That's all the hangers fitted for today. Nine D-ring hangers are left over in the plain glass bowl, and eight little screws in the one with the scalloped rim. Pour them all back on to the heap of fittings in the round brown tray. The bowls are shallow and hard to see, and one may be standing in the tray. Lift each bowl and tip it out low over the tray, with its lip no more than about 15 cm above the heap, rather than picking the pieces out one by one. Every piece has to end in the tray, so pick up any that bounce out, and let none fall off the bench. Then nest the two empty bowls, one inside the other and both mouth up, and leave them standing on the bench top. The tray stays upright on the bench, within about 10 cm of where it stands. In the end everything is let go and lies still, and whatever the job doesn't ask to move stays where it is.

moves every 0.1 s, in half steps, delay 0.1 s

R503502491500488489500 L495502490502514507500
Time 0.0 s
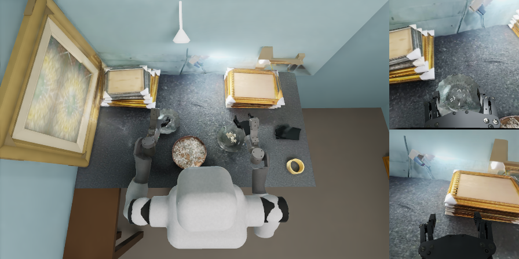C571 R565759362486527595599497515072e579750219 L451760362510556582599502487073e423752239

R506504479501476479500 L492504480504528517500
R514506473501472475500 L484506473504532523500
R512508473499470474500 L485508471505534521500
R514508473500470472500 L485506471505534521500e403414475
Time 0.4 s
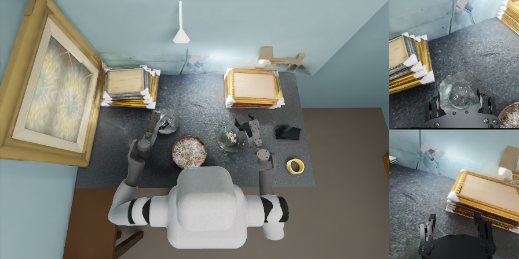C571 R566759358474529592594484531072e588746217 L450760359520555581594512468073e409743235

R516508474500472472500 L483510470504532523500e416412479
R514510473499472474500 L488510470504532523500
R512508474499472474500 L488510470503534520500
R514510473499472474500 L485510471503534520500
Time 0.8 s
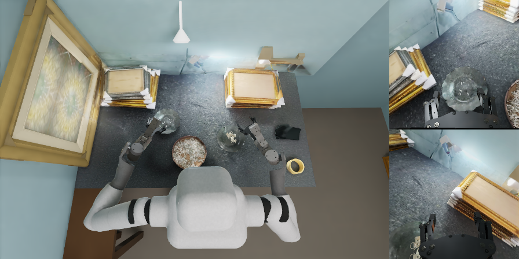C571 R567760353461535585580468550072e602739217 L448760354532555577581527448073e393727231

R514508473501470475500 L481510472502532522500
R514510473501472475500 L485512471503532520500
R514510475499472474500 L484510473505532521500
R512508474499472474500 L484512473503532520500
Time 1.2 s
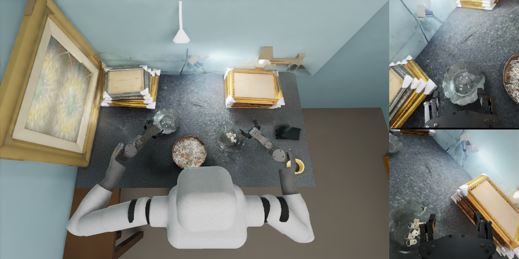C571 R569761348450542576561455565072e612732218 L446761348542557571561540432073e386713229

R515506476502472473500 L485510471503532520500
R514508473501470475500 L484508473503532520500
R514508473499470474500 L484508473504532518500
R514508475499472474500 L484508475506532519500
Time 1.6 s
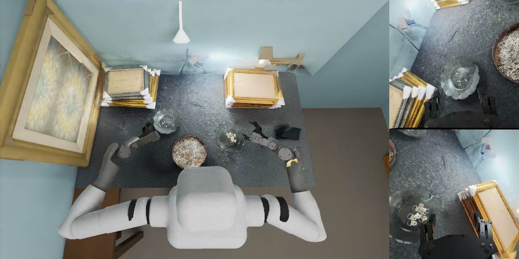C571 R571762342444551565537445575072e619724220 L444762343549562561537549421073e383706228

R514506475501472475500 L484508473505532521500
R514508475501472475500 L486508474503532520500
R514508475499472474500 L486506475504532518500
R508504484499482485500 L490504486502518511500
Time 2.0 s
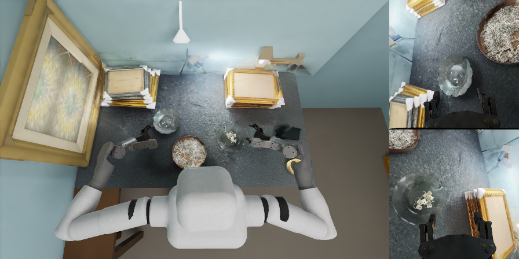C571 R573764337442561553510441580072e625717223 L442763337554567551509556417073e383703227

R507502488501484485500 L492504488503514510500
R508506484500482483500 L492504482504520512500
R508504484499482485500 L491504484502520511500
R505502491499490491500 L493504491502510507500
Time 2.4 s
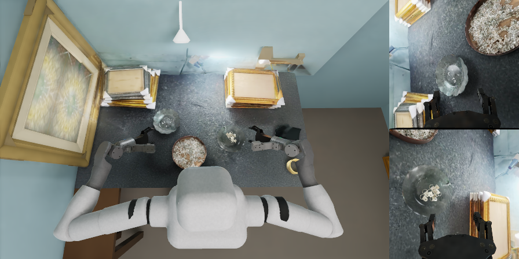C571 R574764334442568546493440580072e628713226 L441764334555570545493558419073e382702227

R505504491501492492500 L495504492502510507500
R507504488500488489500 L494504487501516509500
R506504485499484487500 L492502486503518510500
R507502488500484487500 L492502488503516510500
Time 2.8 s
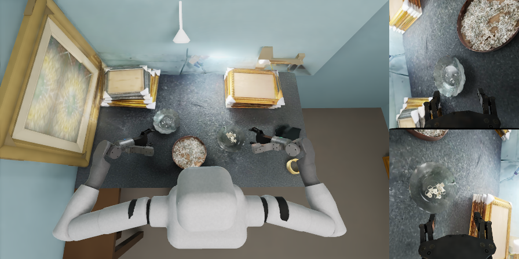C571 R576765332444572541482441579072e629711227 L440765332555573541482558421073e382701227

R504500495501492492500 L496502494500508504500
L496502499
hold
hold
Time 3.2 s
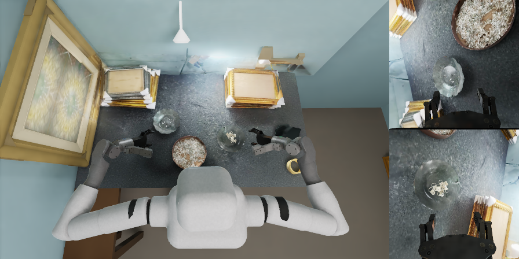C571 R576765331445574538476442578072e630709228 L439765331555574539476558422073e382701228

hold
R502528488510494497460
R506554477519488494460
R500544477511492500460
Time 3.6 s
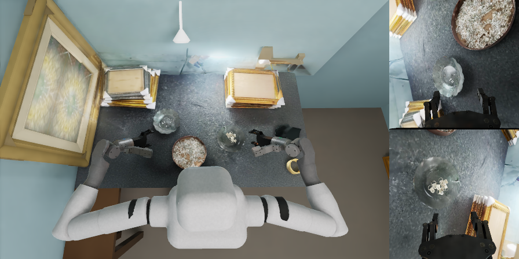C571 R577768330446574541471438573051e629710226 L439765331555574539476558422073e382701228

R501546479509492499477
R505558481519488494489
R502566473517490496500
R498566476516490497500
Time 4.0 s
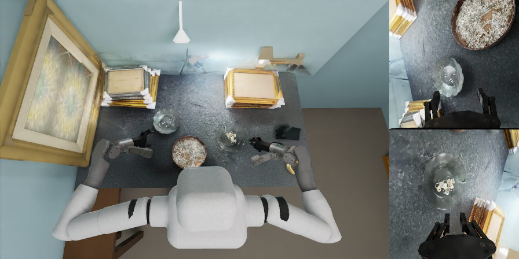C571 R578778327445571545463431563019e625715220 L439765331555574539476558422073e382701228

R496564482517488496500
R496560483514490497500
R496534492509494499500
R498528495506496500500
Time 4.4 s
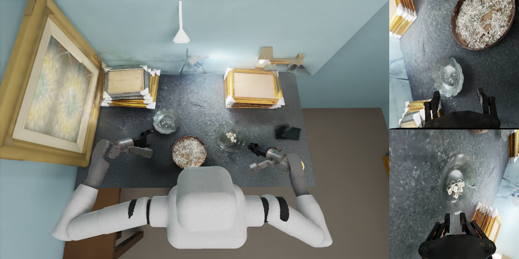C571 R578790323444567548456427552019e620721216 L439765331555574539476558422073e382701228

R496528499509494499500
R493532497509494499500
R494524500507496498500
R496516499
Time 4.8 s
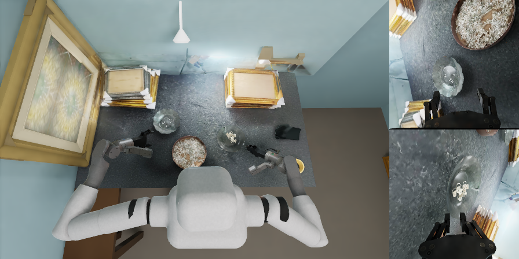C571 R577796323443565550453424545019e618724216 L439765331555574539476558422073e382701228

R496514500
R495514502502500501500
R495514502
R495516502
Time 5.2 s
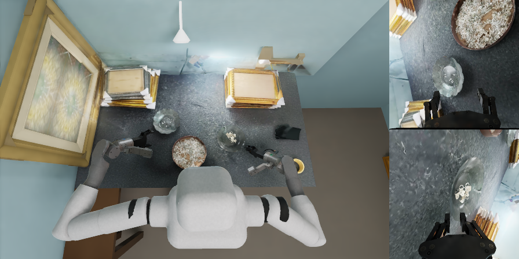C571 R577798323443565551452424543019e617725216 L439765331555574539476558422073e382701228

R497514503
R497508501
hold
hold
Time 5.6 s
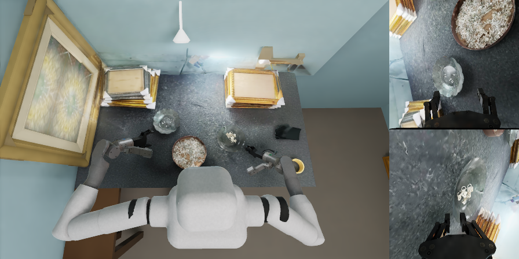C571 R576800323443565551452424543019e616726217 L439765331555574539476558422073e382701228

hold
R488512508
R480522518
R475524521
R477522521
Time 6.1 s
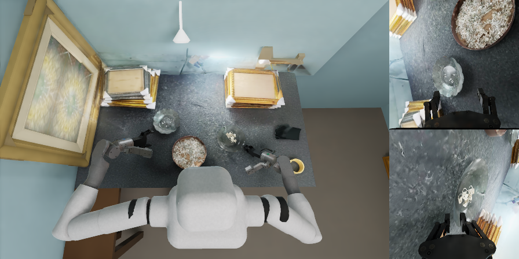C571 R574803325443565551452424544019e615729219 L439765331555574539476558422073e382701228

R481518516
R486514514
R490512511
R490510509
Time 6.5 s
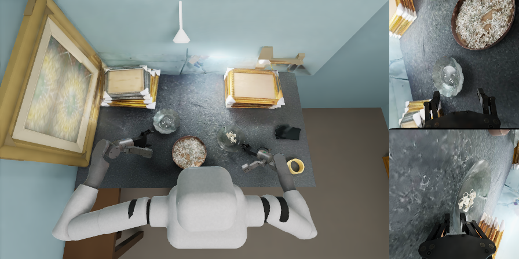C571 R570807328443565551452424543019e613732222 L439765331555574539476558422073e382701228

R494504504502498501480
R497502501502498501480
R500502500500500500490
hold
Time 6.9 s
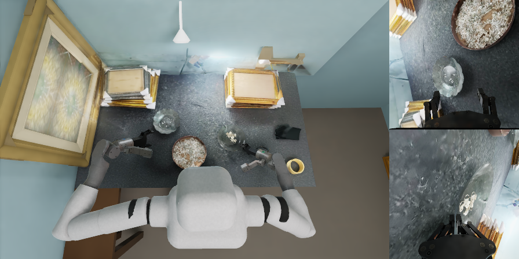C571 R569808329443564551452423542004e613733223 L439765331555574539476558422073e382701228

hold
hold
R502494501
R501486498
R500470500
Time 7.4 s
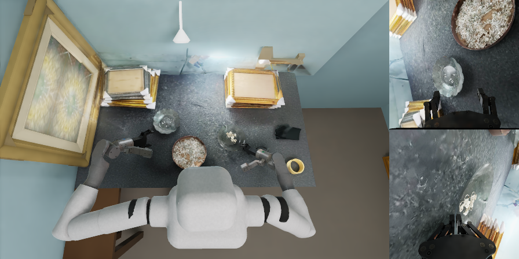C571 R569807329443565551452424543004e613733222 L439765331555574539476558422073e382701228

R499454502
R499446504
R499450502
R497460503
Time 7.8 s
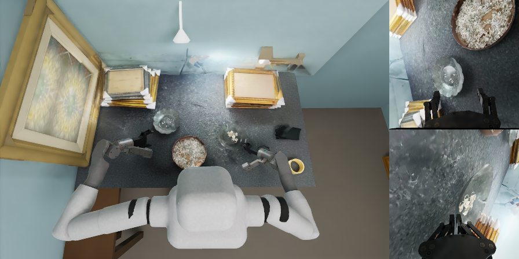C571 R570800329443565551452424544003e615730221 L439765331555574539476558422073e382701228

R497470503
R497482503
R497488501
R497492501
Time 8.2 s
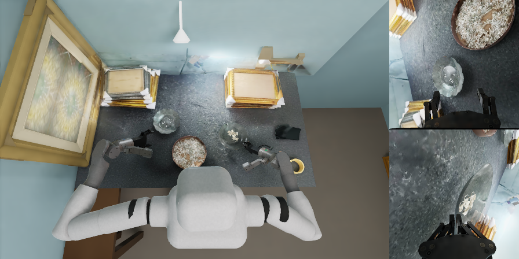C571 R570796329443565551452424543003e616728220 L439765331555574539476558422073e382701228

R497492503
R499492504
R497492503
R497492503
R497492503
R497492503
R497492503
R499494504
R499496502
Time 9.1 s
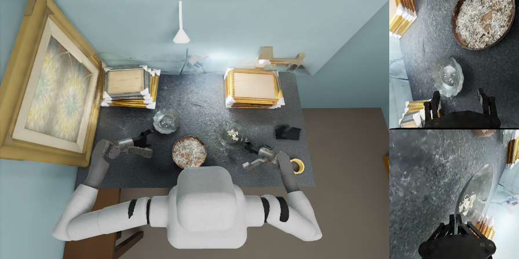C571 R570796329443565551452424543003e616728220 L439765331555574539476558422073e382701228

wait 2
R477494481502486501497
R456490462503472499497
R442494449503464499497
R442494451503464499497
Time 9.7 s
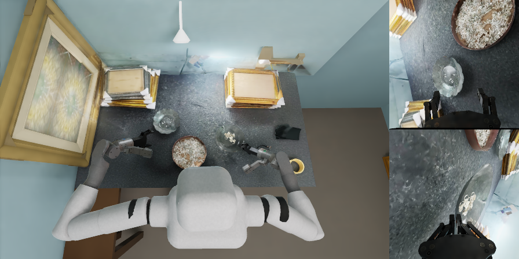C571 R564794324437564545447423535003e617727221 L439765331555574539476558422073e382701228

R461496468502478501497
R461494473503478499497
R448496462503470499497
R456496469502476501497
